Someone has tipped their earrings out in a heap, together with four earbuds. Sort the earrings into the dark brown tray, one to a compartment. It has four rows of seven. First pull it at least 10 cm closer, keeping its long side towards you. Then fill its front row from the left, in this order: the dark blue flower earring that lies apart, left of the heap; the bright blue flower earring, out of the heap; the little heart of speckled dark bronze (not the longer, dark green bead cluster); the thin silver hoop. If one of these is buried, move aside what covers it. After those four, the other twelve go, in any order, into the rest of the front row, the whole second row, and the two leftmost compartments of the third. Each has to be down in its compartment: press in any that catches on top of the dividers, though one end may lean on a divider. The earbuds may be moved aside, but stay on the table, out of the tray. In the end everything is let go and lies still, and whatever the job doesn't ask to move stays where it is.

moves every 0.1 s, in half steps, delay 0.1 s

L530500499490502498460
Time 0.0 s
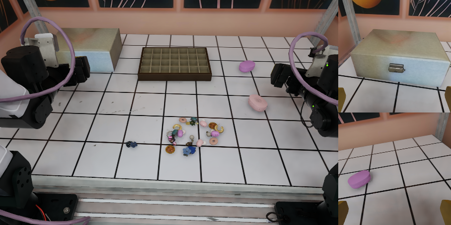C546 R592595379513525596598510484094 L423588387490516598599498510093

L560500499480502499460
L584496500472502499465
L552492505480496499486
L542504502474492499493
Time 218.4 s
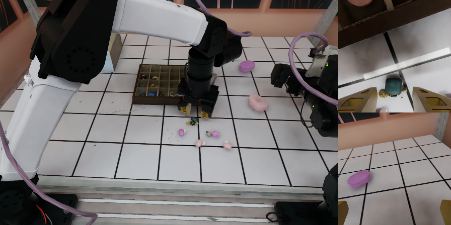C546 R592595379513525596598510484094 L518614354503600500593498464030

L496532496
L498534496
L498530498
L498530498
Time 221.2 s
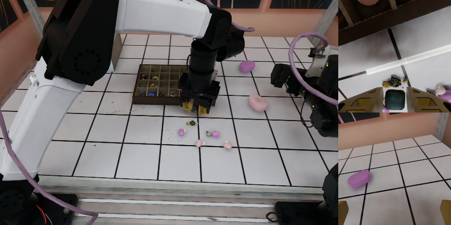C546 R592595379513525596598510484094 L517611354499600497593500464018

L504464502506500494500
L506476502504500494500
L504494502
L500508500
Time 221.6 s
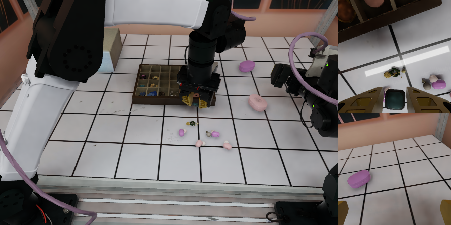C546 R592595379513525596598510484094 L517605354502600499593498464018

L500510498
L500510498
L500510498
L500510498
L500510498
L500510498
L500508498
L500508500
L489508517500514502500
L478508533500530502500
L470508545500542502500
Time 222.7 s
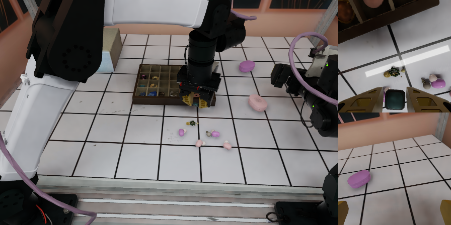C546 R592595379513525596598510484094 L517605355502600499592498461018

L465508554500548502500
L467508554500552502500
L470506551500556502500
L472506551500558502500
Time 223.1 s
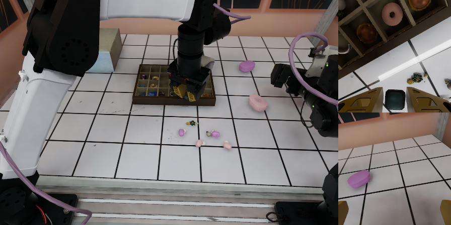C546 R592595379513525596598510484094 L510605364502600499581498441018

L472506551500558502500
L468508550498558504500
L466510550498558504500
L466510548498558504500
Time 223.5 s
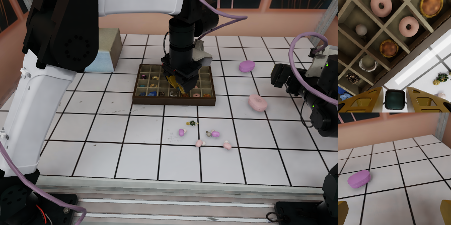C546 R592595379513525596598510484094 L507604371502600500565499424018

L466510546498558506500
L466508548498558506500
L466508548498558506500
L464510546496558506500
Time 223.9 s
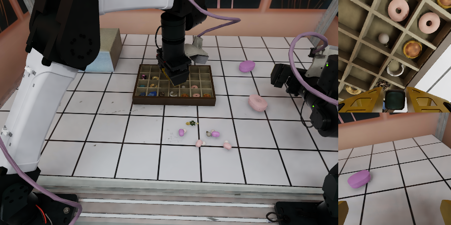C546 R592595379513525596598510484094 L502604379502600501544500410018

L464514542496554506500
L471514529496544506500
L479524517496538506500
L487528511496534506500
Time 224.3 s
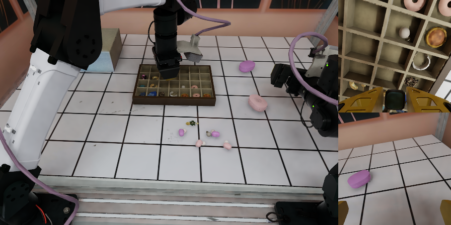C546 R592595379513525596598510484094 L497604386501600501522501403018

L490532510496530504500
L489536513496526504500
L489532513498520504500
L492534510498514502500
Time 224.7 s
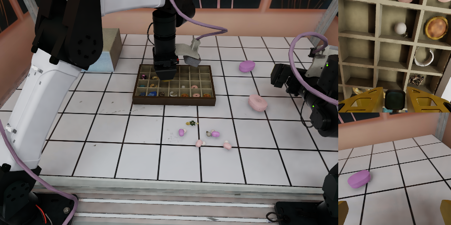C546 R592595379513525596598510484094 L496606387500600500509500400018

L496538508498508502500
L498542508
L498536510
L498532510
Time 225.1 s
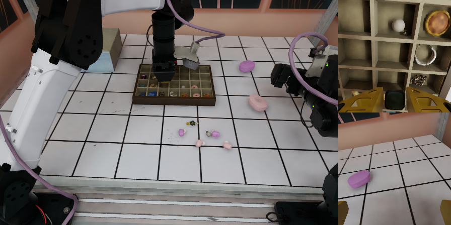C546 R592595379513525596598510484094 L496608387500600499504499400018

L498528510
L498528508
L498528508
L498524506
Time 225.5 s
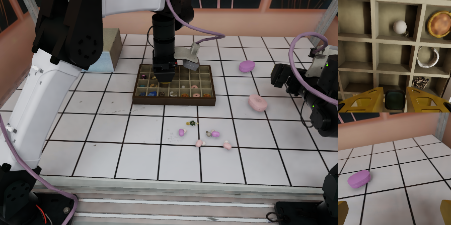C546 R592595379513525596598510484094 L496610387500600499504499400018

L496516504
L498504502
hold
L502496502
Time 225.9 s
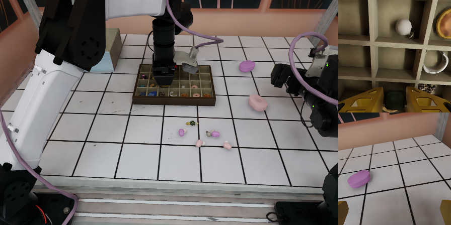C546 R592595379513525596598510484094 L495612388499600499504499400018

hold
L500496502
L500496502
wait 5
L506496500
L510494500
L510494500502500500514
L506496496500500502508
L502500494
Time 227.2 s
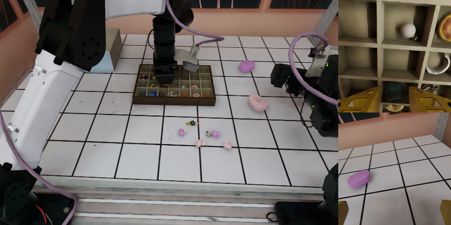C546 R592595379513525596598510484094 L496611389500600500504500400026

L500500494
L500472494
L498444490
L510438463498508504509
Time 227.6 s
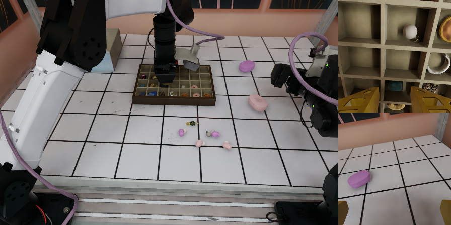C546 R592595379513525596598510484094 L497608390501600502504502400026

L517450431496516504509
L520466411492520506506
L529460402496522504500
L538452408502522500500
